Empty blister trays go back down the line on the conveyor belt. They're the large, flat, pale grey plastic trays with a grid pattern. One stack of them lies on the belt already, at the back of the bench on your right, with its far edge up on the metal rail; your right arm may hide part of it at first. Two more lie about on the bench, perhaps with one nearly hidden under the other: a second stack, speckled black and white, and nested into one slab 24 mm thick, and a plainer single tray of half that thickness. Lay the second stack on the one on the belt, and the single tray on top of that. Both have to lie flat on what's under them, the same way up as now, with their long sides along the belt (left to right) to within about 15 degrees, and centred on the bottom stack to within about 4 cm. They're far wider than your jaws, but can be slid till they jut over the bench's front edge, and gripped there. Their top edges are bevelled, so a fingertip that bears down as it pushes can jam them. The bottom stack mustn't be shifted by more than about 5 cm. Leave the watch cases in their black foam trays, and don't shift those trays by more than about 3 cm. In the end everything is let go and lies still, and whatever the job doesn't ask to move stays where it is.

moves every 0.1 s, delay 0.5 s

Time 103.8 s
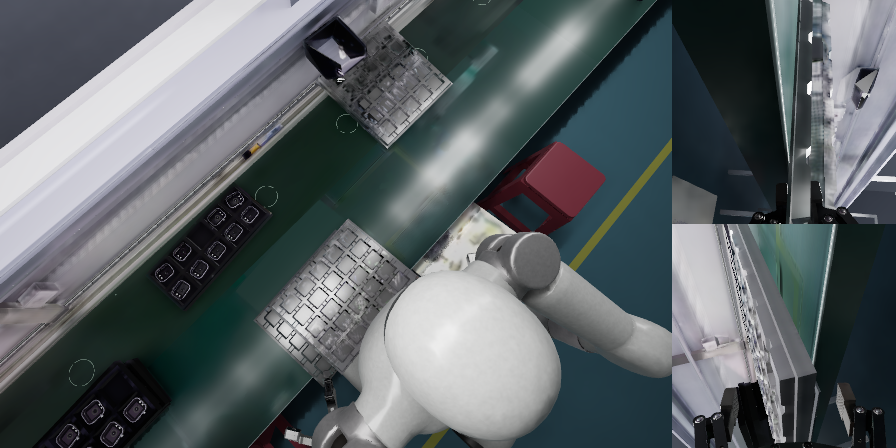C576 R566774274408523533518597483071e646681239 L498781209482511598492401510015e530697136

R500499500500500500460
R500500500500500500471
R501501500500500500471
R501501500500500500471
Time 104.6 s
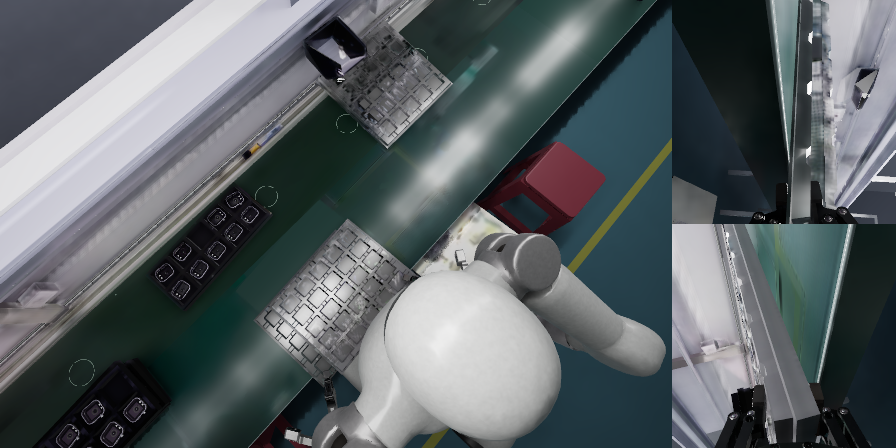C576 R559776277408522533518597484030e644686239 L498781209482511598492401510015e530697136

R489472521503501504478
R489470520502500503479
R494480512502500502479
R498491504501500501479
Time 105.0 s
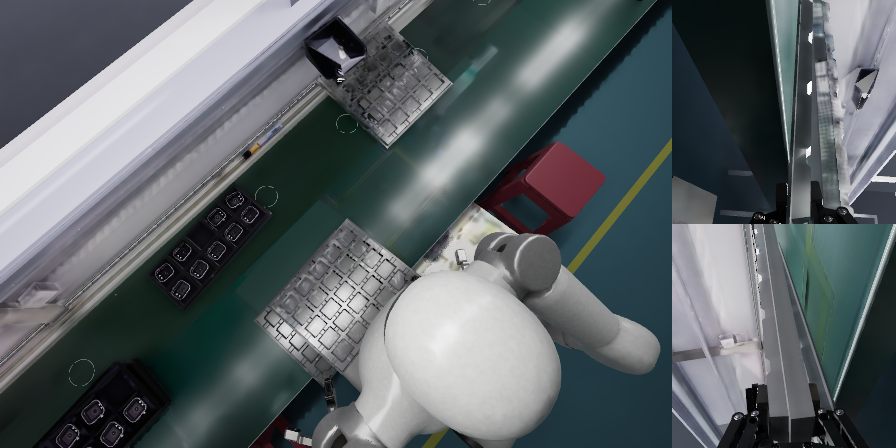C576 R558771278407511534509599492024e643688240 L498781209482511598492401510015e530697136

R500497500
R500497501
R500497501
R500497501
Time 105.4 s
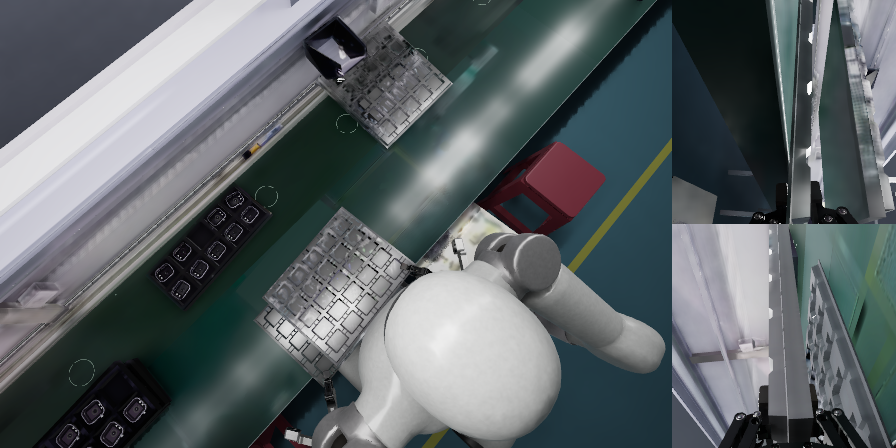C576 R554762285407506535505600496023e645686240 L498781209482511598492401510015e530697136

R500497501
hold
hold
hold
hold
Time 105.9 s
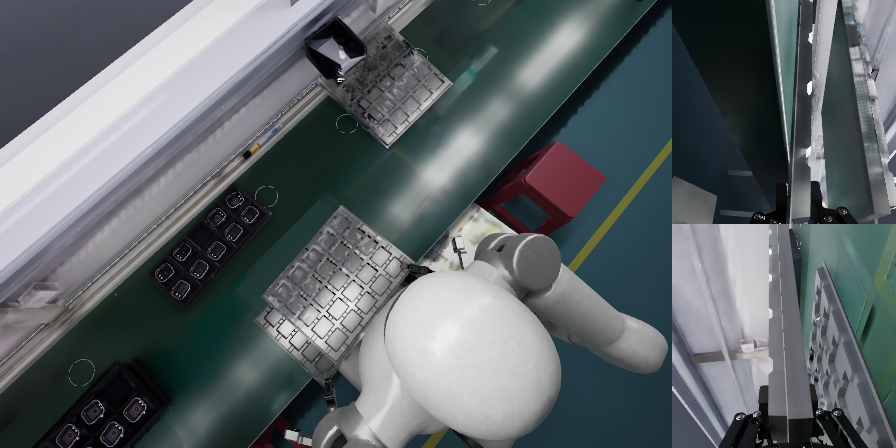C576 R554761285407506535505600496023e645686240 L498781209482511598492401510015e530697136

R510499510
R520498520499501499490
R526499524499502498490
R526498522498502498490
R526498523499502498490
R526498523499502497490
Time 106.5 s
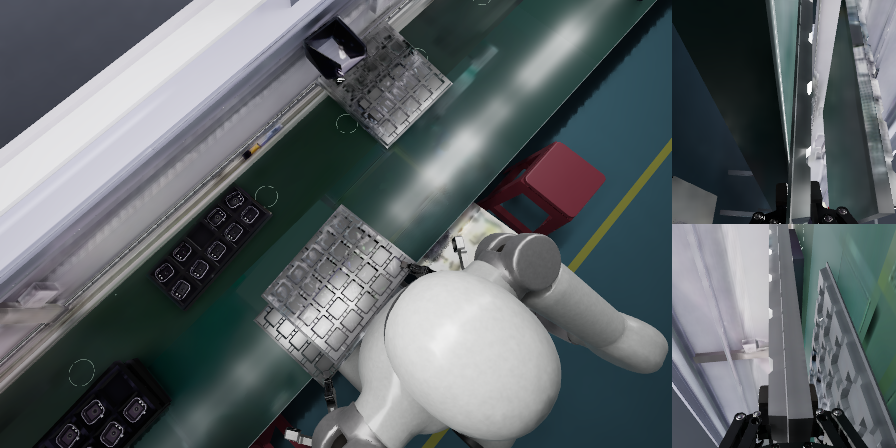C576 R554760286407505536504600496023e645685241 L498781209482511598492401510015e530697136

R526498523499502497490
R526499523498501498490
R526499523498501498490e502496503
R526499524499502497490e501497500
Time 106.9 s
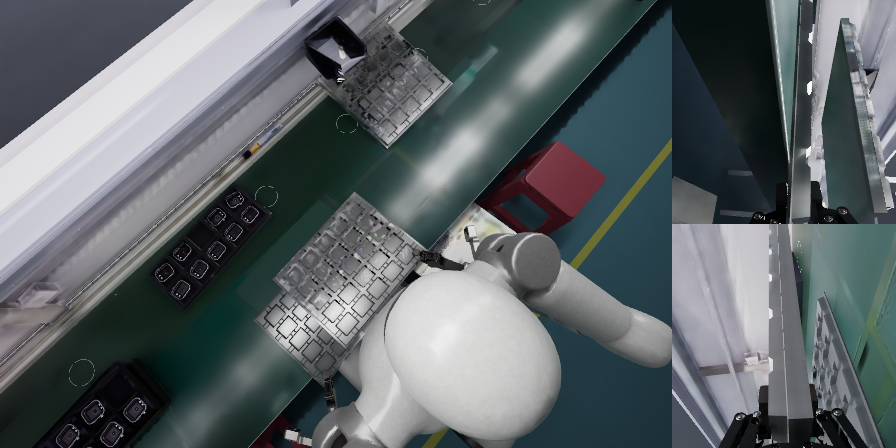C576 R564759296408507538505600494023e648682244 L498781209482511598492401510015e530697136

R527499525499503497490
R527499524499502498490
R527499524499502498490
R527499524498502498490e500501501
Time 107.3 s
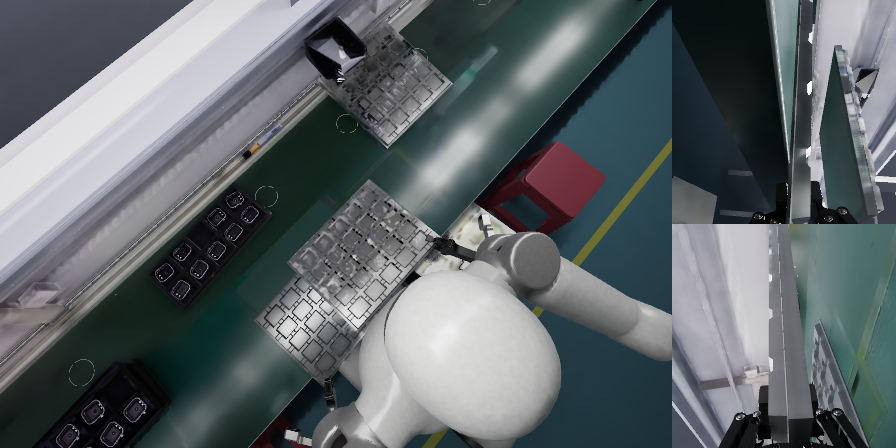C576 R574758306409510540507599492023e651679248 L498781209482511598492401510015e530697136

R527498524498502497490e499503499
R526498526499503497490
R527499525499503498490
R528500523
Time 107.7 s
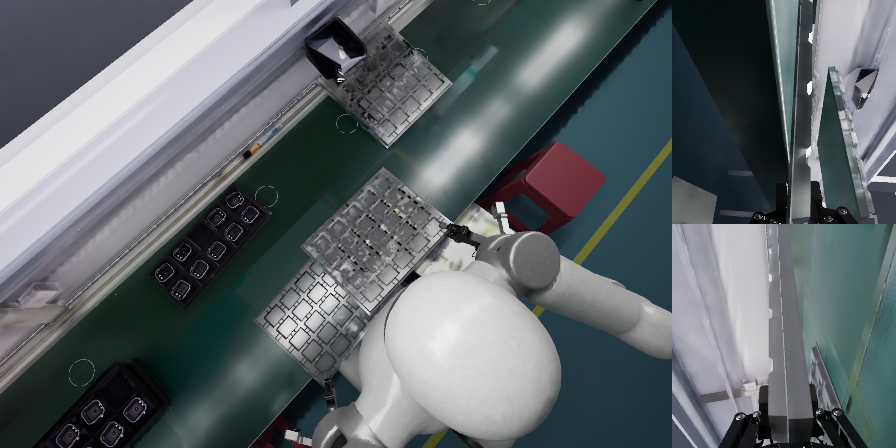C576 R584757316411513543509599490023e652678249 L498781209482511598492401510015e530697136

R530501519499501498490e500507506
R532503516498501497490e499508504
R534505513498502497490
R534506510498501497490
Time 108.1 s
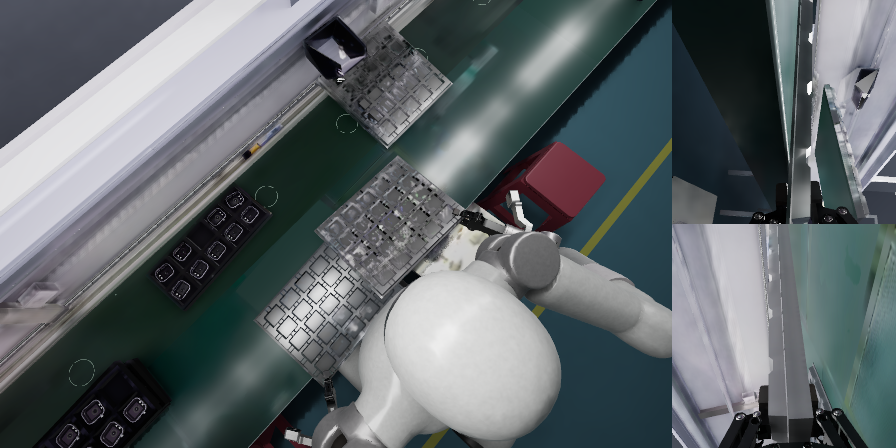C576 R595755325412516545511598486023e653678251 L498781209482511598492401510015e530697136

R531513508498500497490
R529519508497500497490e499514514
R516528506496500496490e495521512
R507532507497501497490
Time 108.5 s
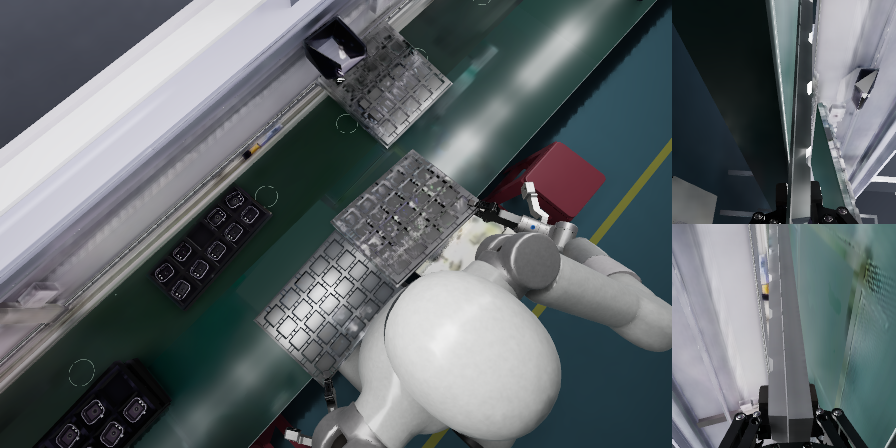C576 R607756331413520546514598483023e653679254 L498781209482511598492401510015e530697136

R502539502496500496490
R501542501496500495477
R500534500496499495475
R499526499497499496473
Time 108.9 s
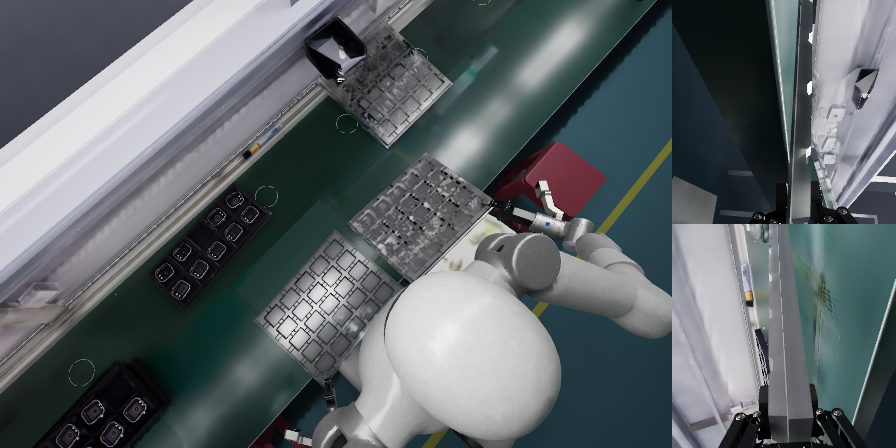C576 R619762334414526545518596479023e654682260 L498781209482511598492401510015e530697136

R500516498498499497537
R500511497498499498536
R500506498499500499529
R500503500500500499510
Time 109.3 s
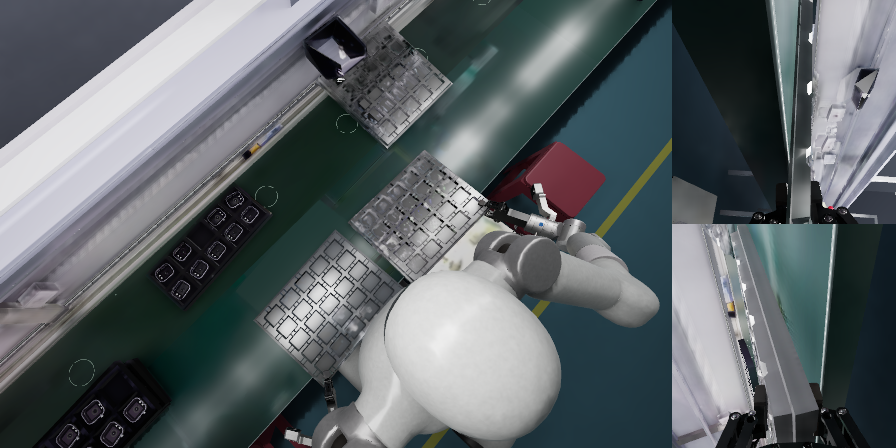C576 R621774335416530545521595476030e652690265 L498781209482511598492401510015e530697136

R501503500
R501502500
hold
hold
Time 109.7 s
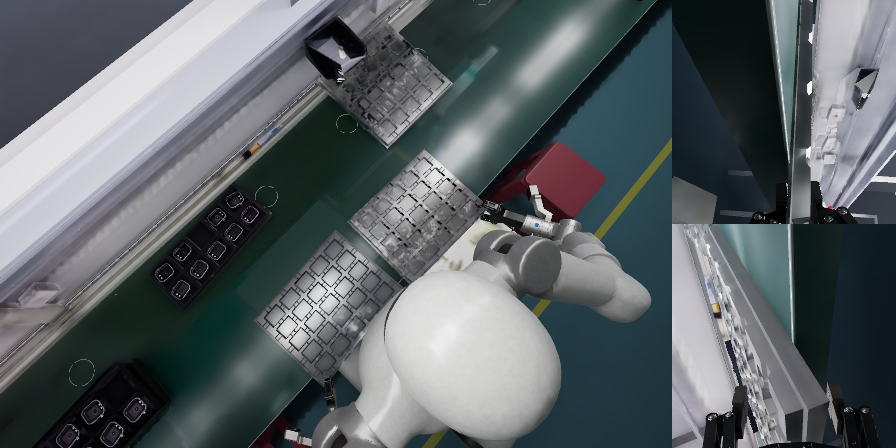C576 R620779335416533543523594474061e651692267 L498781209482511598492401510015e530697136

R496501488502506499500
R493501475504513499500
R489501466504516499500
R486500469505517499500
R481498473506516500500
R479499475505516500500
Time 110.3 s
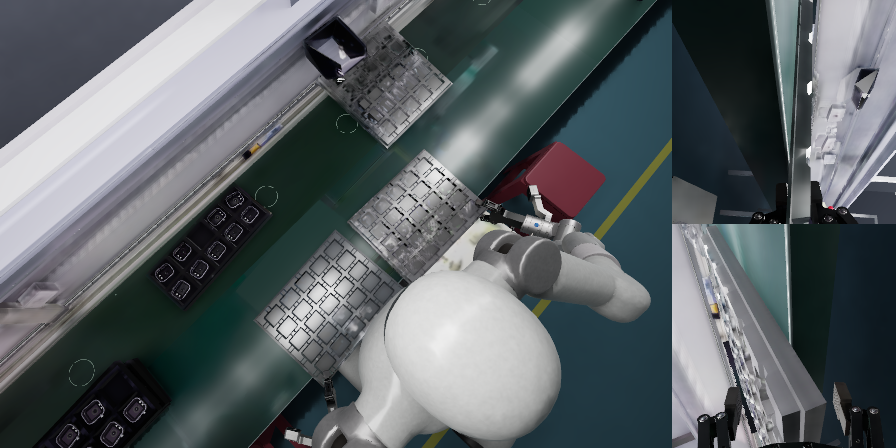C576 R620779335417533545524594474066e650692264 L498781209482511598492401510015e530697136

R480499477504515499500
R483499480504513500500
R486499483503510500500
R492499490501506500500e502492496
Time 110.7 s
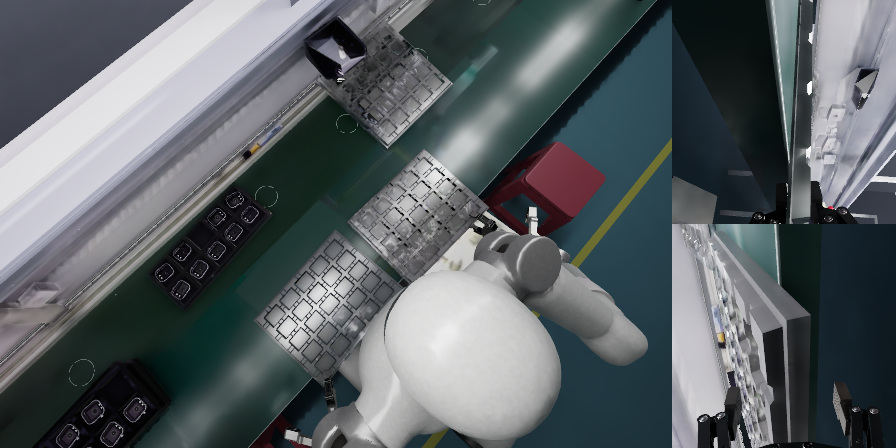C576 R615780325429531563521595477066e644691244 L498781209482511598492401510015e530697136

R493499493501505500500e509490502
R493501490501503499500
R492500491501504500500
R494499493501504500500
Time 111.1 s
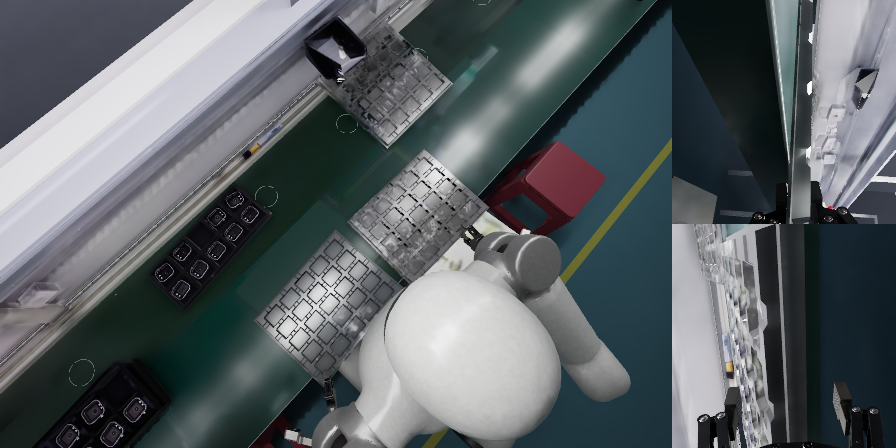C576 R607779317443527578518596480066e634691230 L498781209482511598492401510015e530697136

R495499494501504500500e508495504
R495500494501504500500e512494508
R493500492501501499500
R495499494501502500500
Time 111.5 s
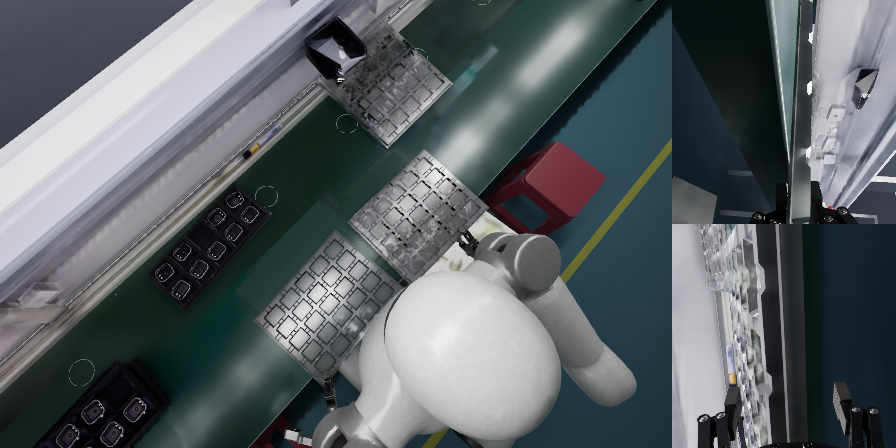C576 R604779314449525582517597481066e634689228 L498781209482511598492401510015e530697136

R498499496
Re507498506
Re508498507
hold
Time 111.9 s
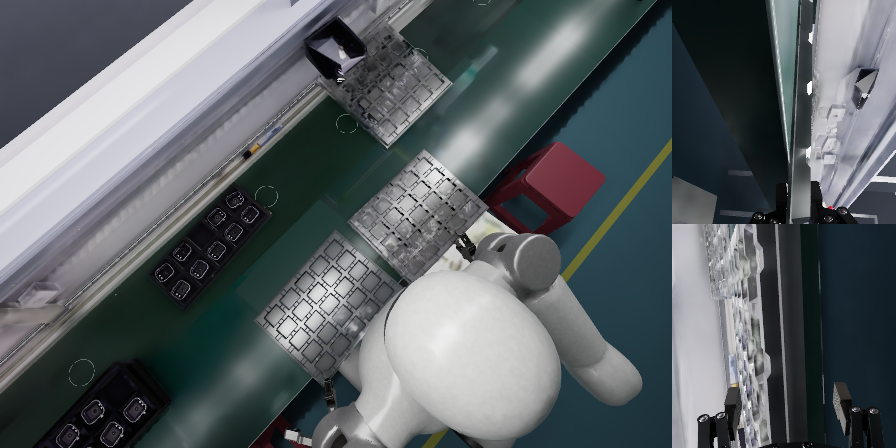C576 R602779312454524586516597482066e635688228 L498781209482511598492401510015e530697136

hold
hold
hold
hold
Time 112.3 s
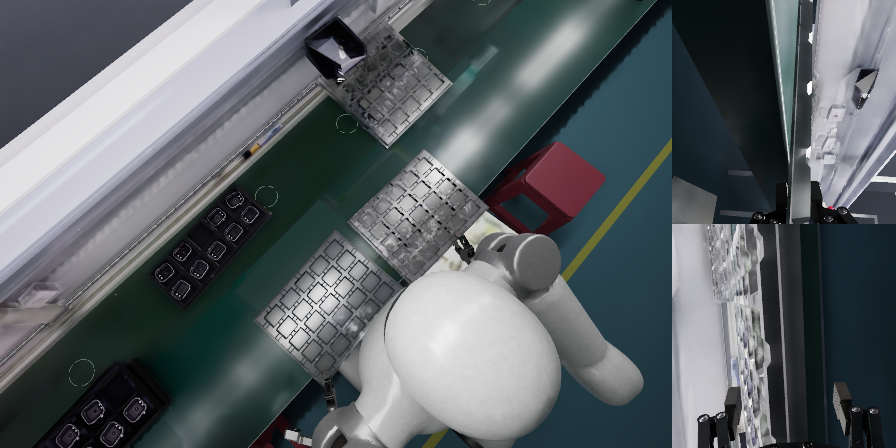C576 R602779311456523587516597482066e635688228 L498781209482511598492401510015e530697136

hold
R497500506500499500488
R494500512500498499488
R495500510500498500460e508502511
R498499505501499500460e507501509
R498501501500499500460
R499501500500500500473
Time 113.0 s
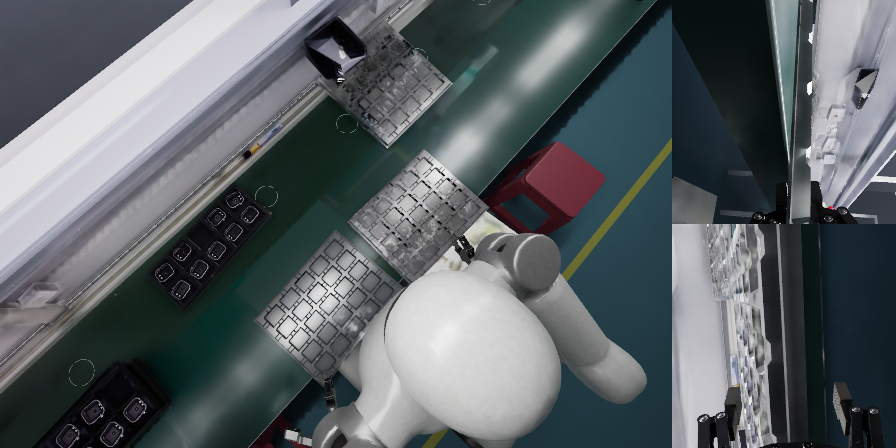C576 R601779311456523586516597482065e636687229 L498781209482511598492401510015e530697136

R499502500500500500472
R500502500500500500472
R498491503502500502490 L498488503501501500490
R496480506504500504490 L495476505503501501490
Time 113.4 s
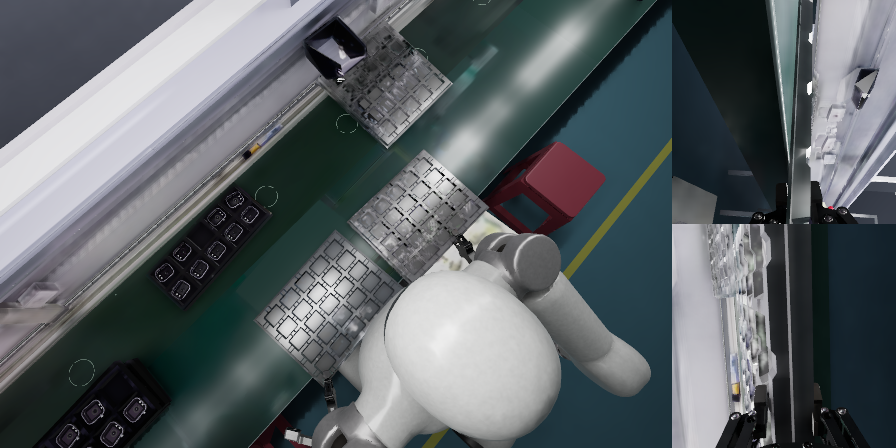C576 R600779314454523586517597483029e638687232 L498781209482511598492401510015e530697136

R496472508505500505490 L492471508503500502490
R498472508506500505474e510490506 L490472510502500501487
R498471508506500505476e511490508 L488473512502500501488
R496473508505499505478 L487472513503500501489
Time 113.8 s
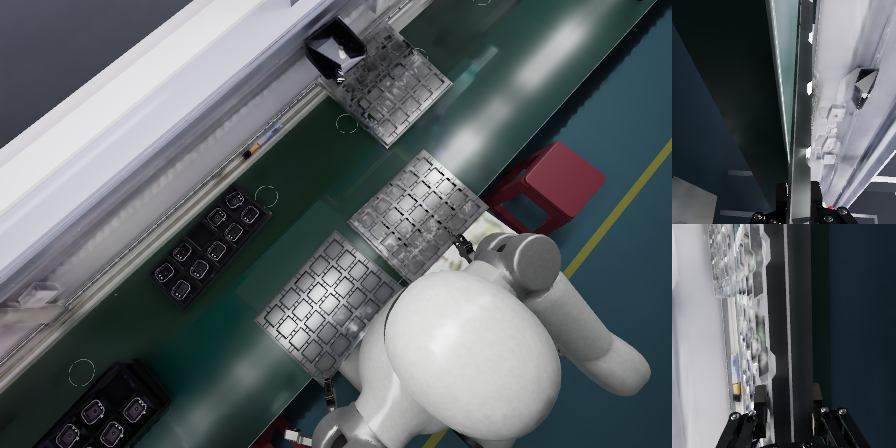C576 R600779314454522586516597483029e638687232 L497780209482511598492401510015e530696136

R496470508506500506479 L487472514503500501489e495487493
R497470508506500505479 L487472514503500502490e495488493
R499481505504500503490 L493482509
R501492502 L497492503
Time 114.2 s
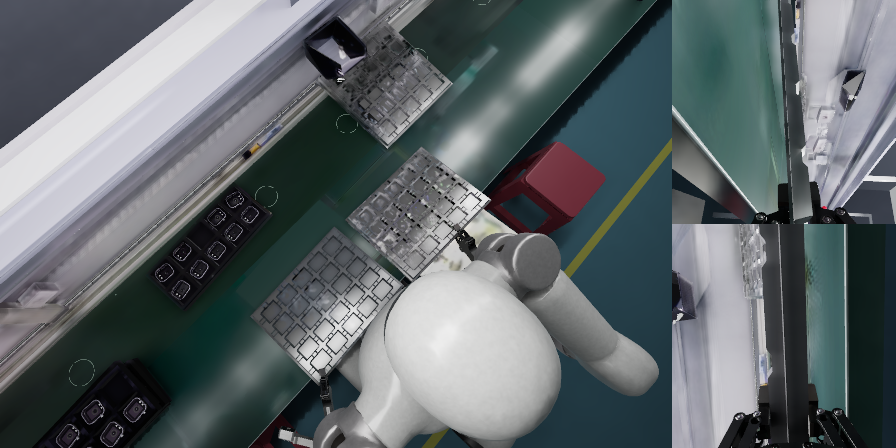C576 R599769317453514587510599490023e640685232 L494770212482509598493401508012e530691133

R501497501 L499497501
R501497501 L499497501
R501497501 L499497501
R501497501 L499497501
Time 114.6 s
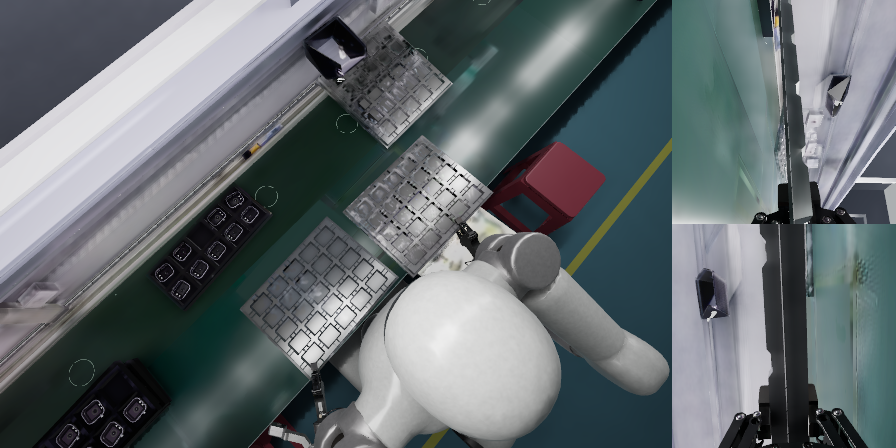C576 R597759320452505588503600496023e642682233 L489761217481506598494400505012e529686131

R500498501 L500497501
L500498501
hold
hold
hold
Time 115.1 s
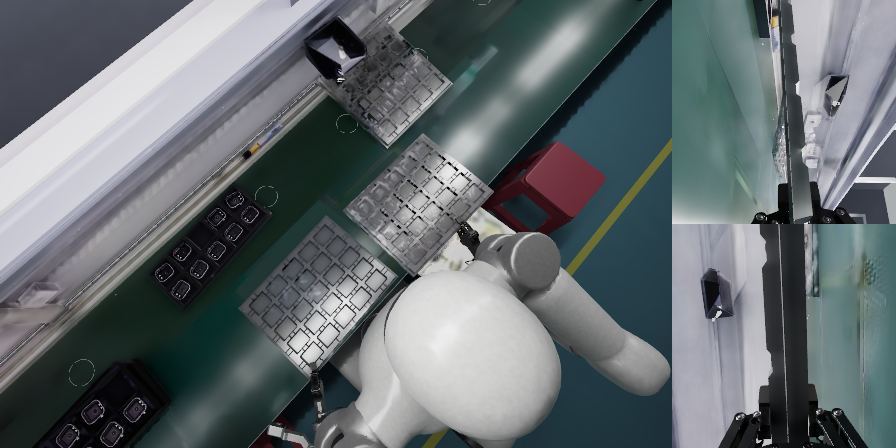C576 R597758320452504588503600497023e642682233 L489760217481506598495400505012e529686130

R498498515 L497499505
R496498529 L494498509
R492496537 L492497511
R491497537 L492497511
R492496537 L492497511
R492496536 L492497511
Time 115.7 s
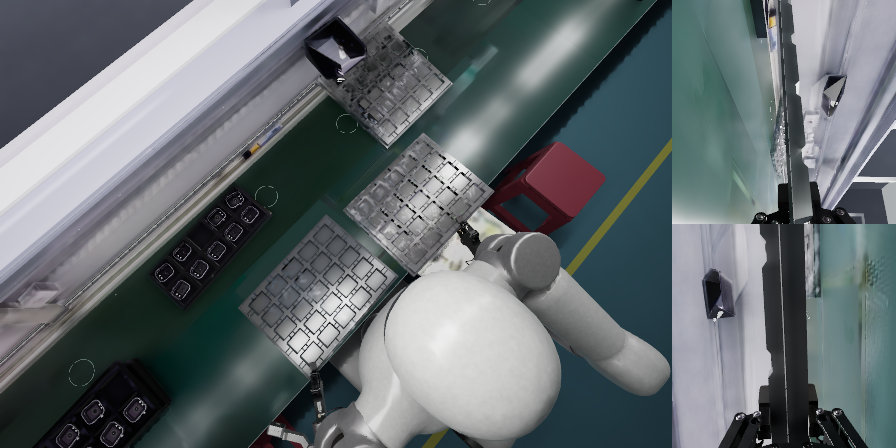C576 R597758321452504588503600497023e642682233 L489760218481505598495400504012e529686130

R492496536 L492497511
R492496537 L492497511
R492496538 L491497511500501501490
R492496537 L491497511
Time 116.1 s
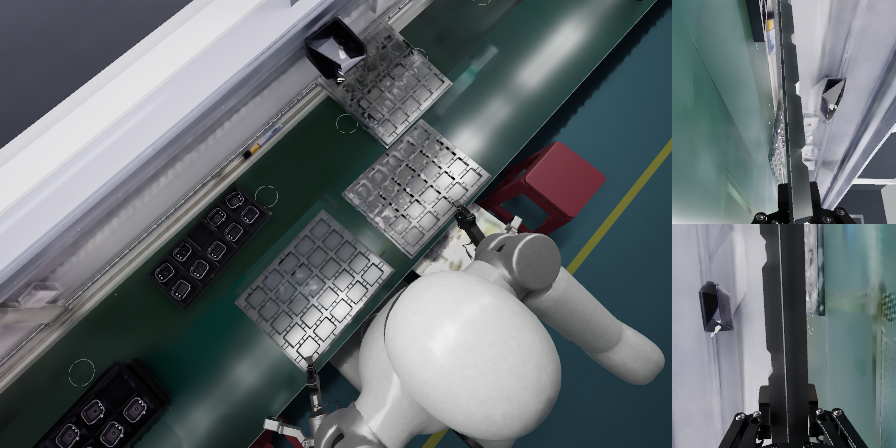C576 R596758334453504588503600497023e644686238 L486758222481505598495400504012e529687131

R492497537 L492497512
R492497537 L492497512
R493497537500499500490 L492496511
R493497537 L492497511501500501490
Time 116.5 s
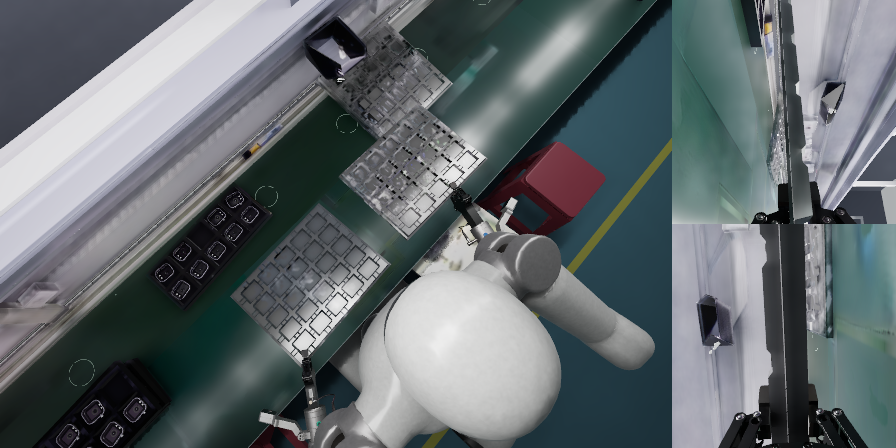C576 R593757348453504588503600497023e645690244 L483757226482505598495400504012e528689131

R493497537e495517520 L492497511
R493496538e493518520 L492498512
R493496538 L493497512
R493496538 L493497512
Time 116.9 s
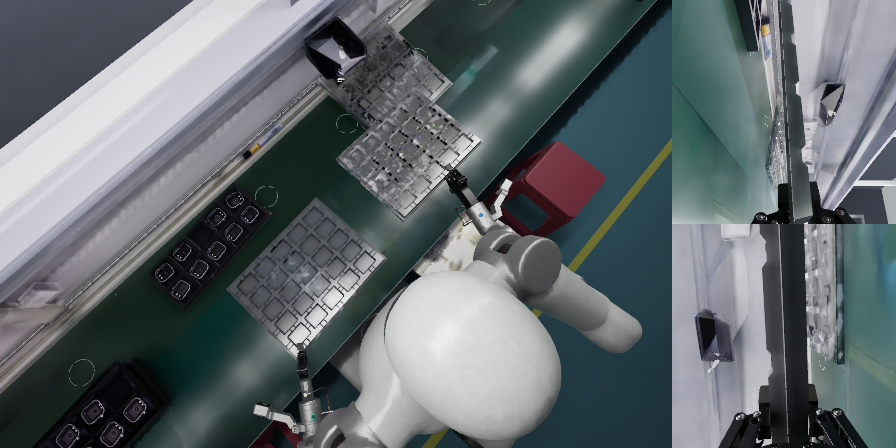C576 R591756363452504588503600496023e645696252 L480756231482505598495400504012e527691132

R493496538 L494497511
R493495539 L494497512
R493495538501499499490 L493497512501501500490
R493495538e487516523 L493497512
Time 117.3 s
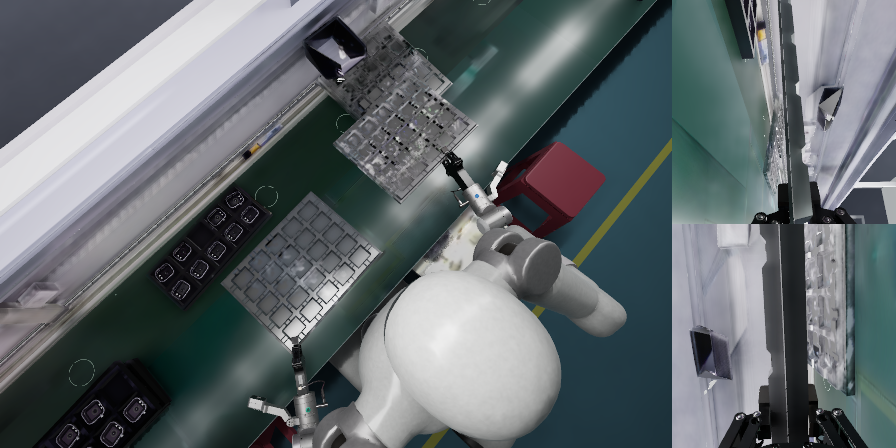C576 R589755377452505587503600496023e644702260 L476755235482504598496400503012e525693133

R493496538e484517523 L493498511e500509506
R494495539 L494498511e501509506
R494495539 L491497512
R493495539 L491496512
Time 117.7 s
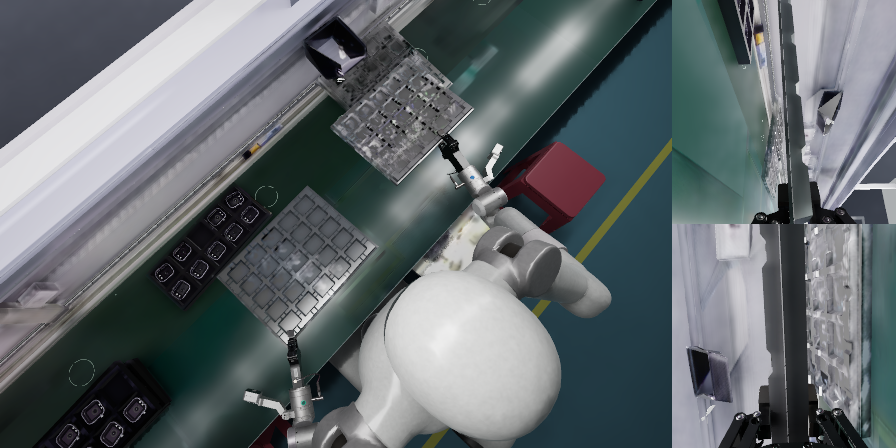C576 R587755391452505587503600496023e641707270 L473753240482504598496400503012e524696134

R492495539 L492496512
R492495538 L493497511
R492496538e478508530 L494497512501500501490
R492498538e476507531 L494497512
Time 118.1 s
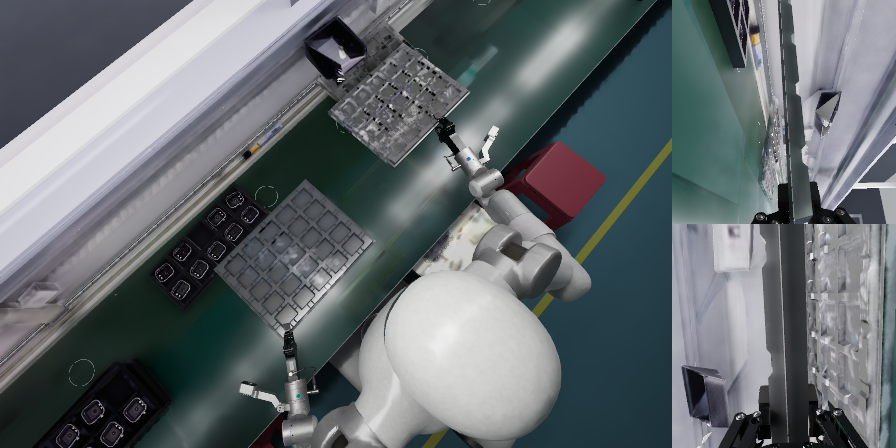C576 R585754406451505587504600496023e636711280 L470753244483503599496400503012e524699136

R492503536 L493498512
R491508533 L493498512
R492510524 L494497513
R494509516 L495497513
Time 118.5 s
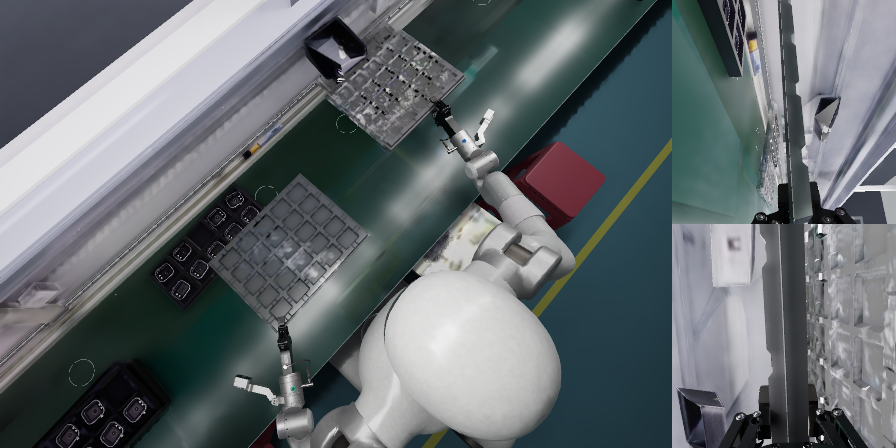C576 R582754420451505587504600496023e631714292 L467751249483503598497400502012e522702138

R495507509495500495523 L495497513
R496505505489500489523 L494497512
R498503502488499487528 L494496513501501500490
R499504501488499487514 L495497513
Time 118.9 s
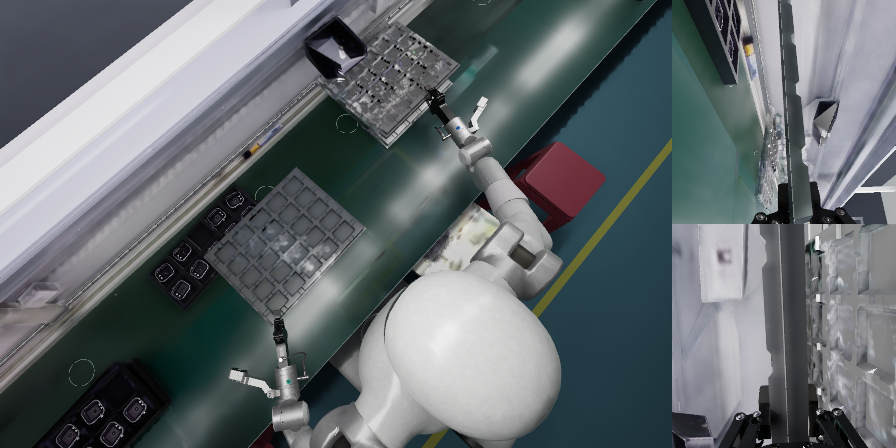C576 R580757432451505587504600496023e622715303 L464750253483503598498400502012e521705140

R499505502488500486517 L495498513
R498504503488500486511 L496498513
R497505504488500487507 L496498513
R496504505489499487500e494495514 L496497513
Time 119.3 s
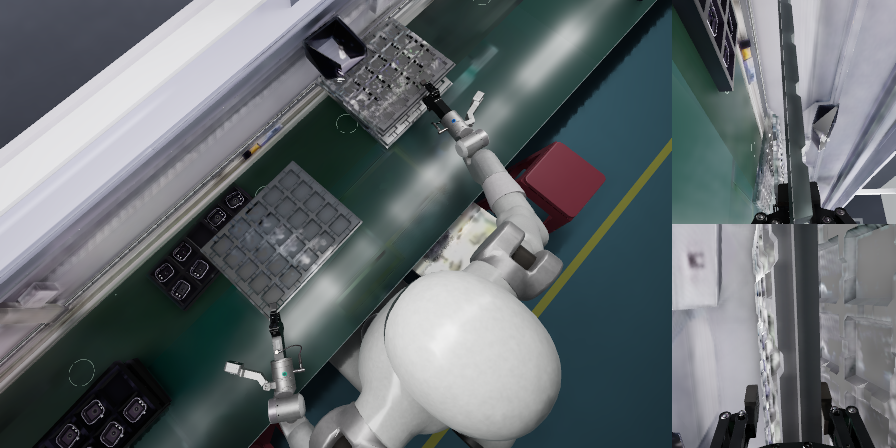C576 R578760436452518586513598486044e621714307 L461749258483502599498400502012e519708142

R503499498494499493500e501498502 L496497514501500501490
R511495490 L496497514
R517500480500500500500 L496499514
R518501475501500500500 L497498513
